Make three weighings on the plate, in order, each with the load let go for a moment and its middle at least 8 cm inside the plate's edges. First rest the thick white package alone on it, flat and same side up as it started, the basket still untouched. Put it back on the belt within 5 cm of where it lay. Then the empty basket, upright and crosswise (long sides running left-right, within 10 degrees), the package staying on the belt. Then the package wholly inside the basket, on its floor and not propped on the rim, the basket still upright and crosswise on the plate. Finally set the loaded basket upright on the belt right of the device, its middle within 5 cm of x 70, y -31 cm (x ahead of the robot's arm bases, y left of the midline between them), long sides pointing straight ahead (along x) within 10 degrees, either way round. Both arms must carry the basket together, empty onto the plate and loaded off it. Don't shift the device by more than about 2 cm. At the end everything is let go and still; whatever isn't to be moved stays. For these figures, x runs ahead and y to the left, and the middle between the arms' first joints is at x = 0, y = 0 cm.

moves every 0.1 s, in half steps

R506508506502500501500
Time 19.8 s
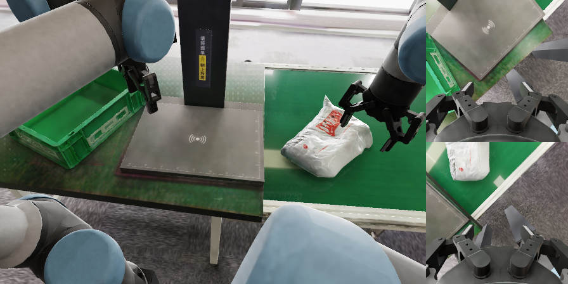C547 R581604352496600498564501423085 L460599374501600501562500422085

R513516513505500503500
R529536530509498508500
R543556544514498511500
R564582564520496517500
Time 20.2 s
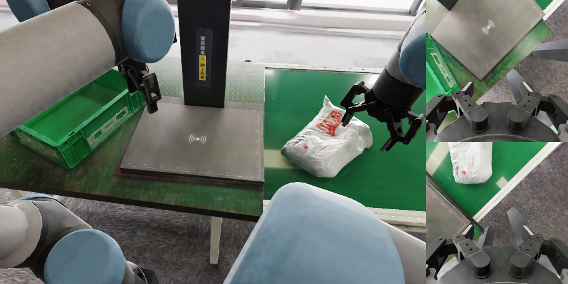C547 R584607356494600502565505424085 L460599374501600502562500422085

R580602579525496520500
R592618591530496524500
R599628598532496525500
R604634601532496527500
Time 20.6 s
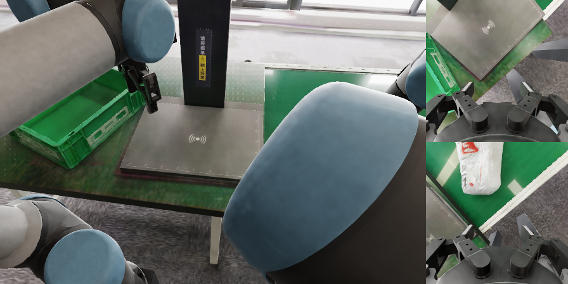C547 R594620367485598513565520426085 L460599374501600502562500422085

R606636602534496528500
R608638603534496528500
R607638605534496528500
R607638605534496528500
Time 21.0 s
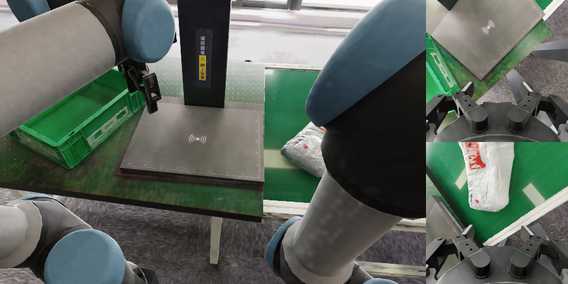C547 R607635380473593526563537432085 L460599374501600502562500422085

R605638604533496530500
R605636604533496530500
R606634602533498530500
R597622594531498526500
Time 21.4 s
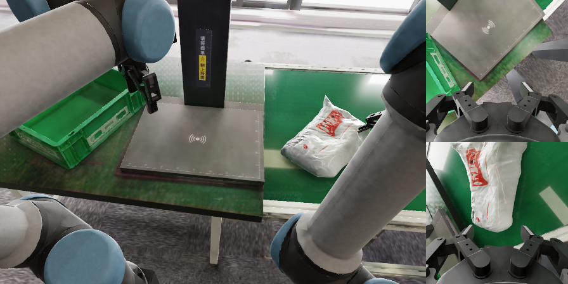C547 R620651393462584538558554439085 L460599374501600502562500422085

R589612584529498525500
R571590568523498519500
R555570551518498516500
R536546532511500509500
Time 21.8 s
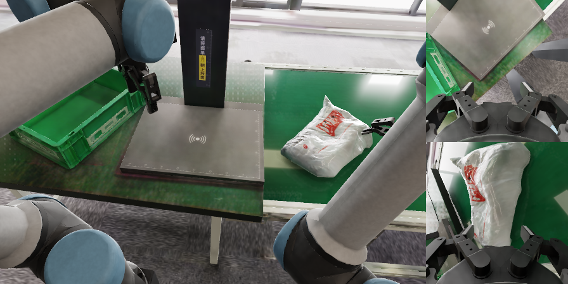C547 R629662402454576546553565446085 L460599374501600502562500422085

R522530518506500506500
R511516509
R505510503
R503506502
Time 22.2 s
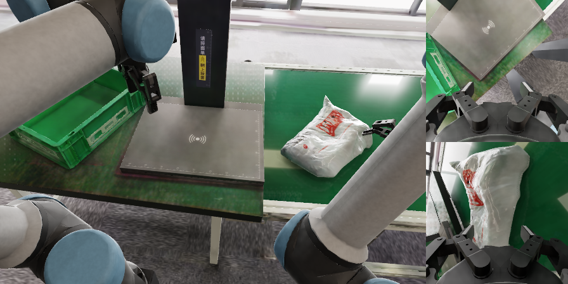C547 R631665403453575547552567447085 L460599374501600502562500422085

R503504499
hold
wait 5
R492510505
R487520509502502501500
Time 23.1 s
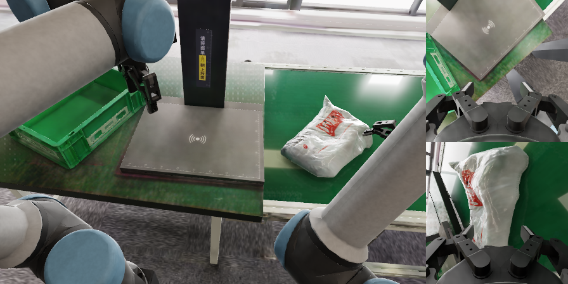C547 R631665403453574547552567447085 L460599374501600502562500422085

R476544520503504502500
R462566530506504506500
R453578541504504505500
R447584547504504505500
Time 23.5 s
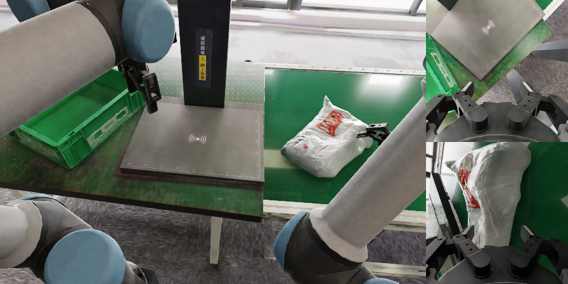C547 R628672407453573550550568447085 L460599374501600502562500422085

R448576545
R451568540
R458554533
R464546527
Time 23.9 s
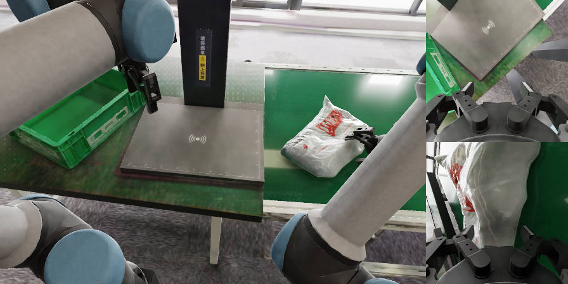C547 R624679411453572551549569447085 L460599374501600502562500422085

R474532519500500500460
R480520513500500500460
R487510509500500500460
R490504505
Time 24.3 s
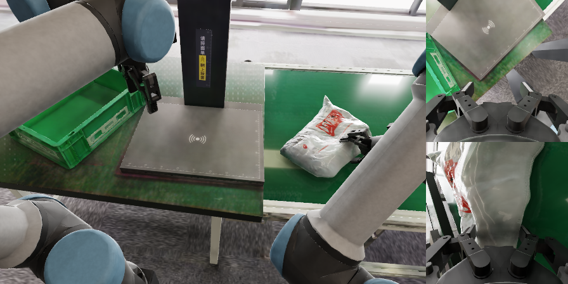C547 R621683413453572551549569447074 L460599374501600502562500422085

R493500503500498500460
R494500501500498500460
R494490501500498500460
R496480500499500502460
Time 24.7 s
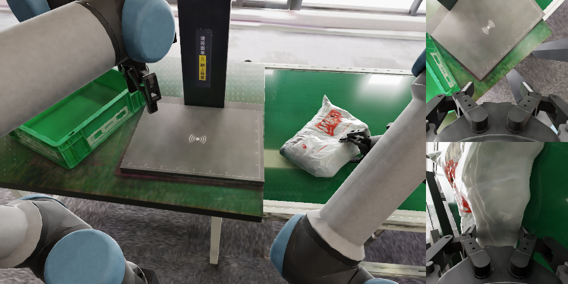C547 R621683414453572551549570447071 L460599374501600502562500422085

R496460500
R497442501
R497438501
R499440502
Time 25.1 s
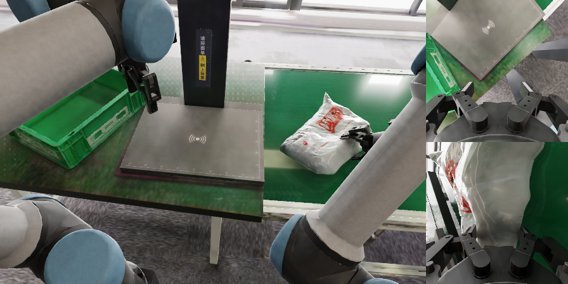C547 R621678413452572551548570447071 L460599374501600502562500422085

R499454502
R499468502
R499478502
R501486503
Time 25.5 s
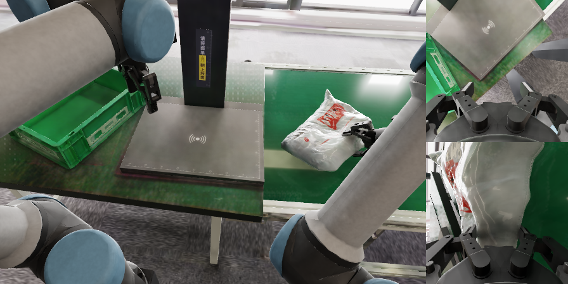C547 R621674413452572551548570447070 L460599374501600502562500422085

R501490503
R501494503
hold
hold
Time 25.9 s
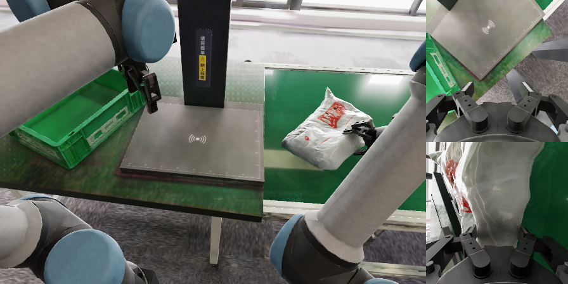C547 R621672414452572551549570447070 L460599374501600502562500422085

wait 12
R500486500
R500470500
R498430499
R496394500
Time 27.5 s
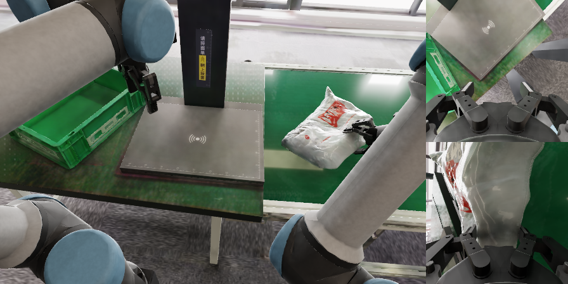C547 R621670414452572551548570447070 L460599374501600502562500422085

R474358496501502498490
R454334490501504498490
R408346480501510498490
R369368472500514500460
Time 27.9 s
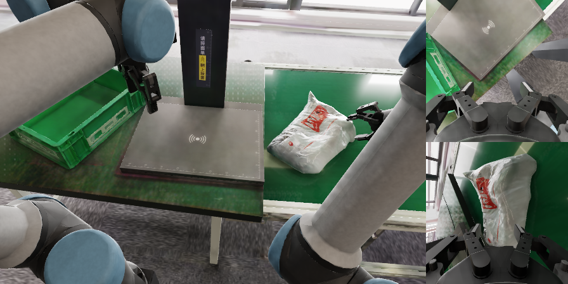C547 R616652413454572552548570446058 L460599374501600502562500422085

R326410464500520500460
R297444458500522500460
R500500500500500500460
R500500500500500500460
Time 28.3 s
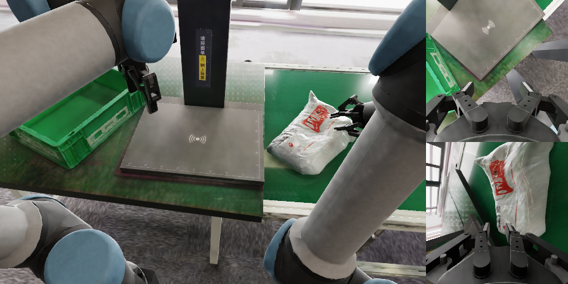C547 R599645410457572554544569443024 L460599374501600501562500422085

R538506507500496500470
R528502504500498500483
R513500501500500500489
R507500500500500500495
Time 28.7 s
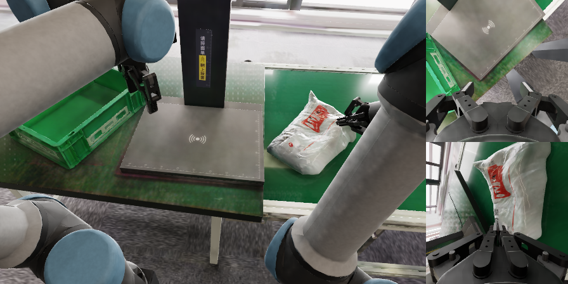C547 R603645411456572554545569444002 L460599374501600501562500422085

R506500499
R503500499
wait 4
R510510499500498500540
R520520498498496499540
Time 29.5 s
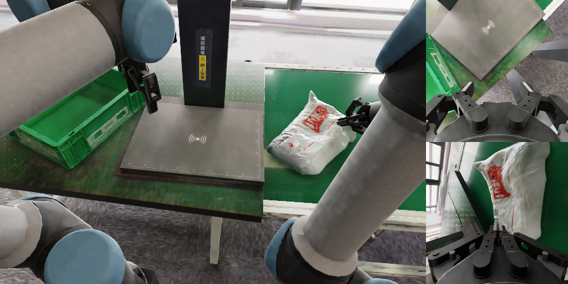C547 R603645411456572554545569444001 L460599374501600501562500422085

R543548496498490499540
R565572494497484498540
R582592493497480498540
R595606491496478495540
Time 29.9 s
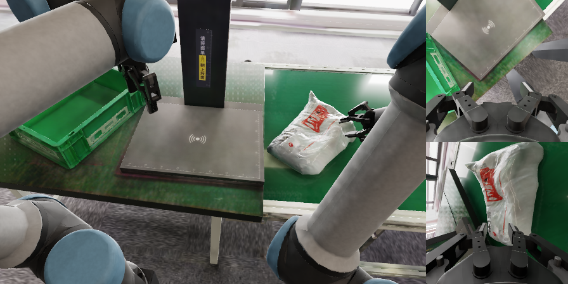C547 R610653410454573551549569446041 L460599374501600501562500422085

R585594492498480496540
R571580493498482496540
R548556495498488499538
R528534496498492499526
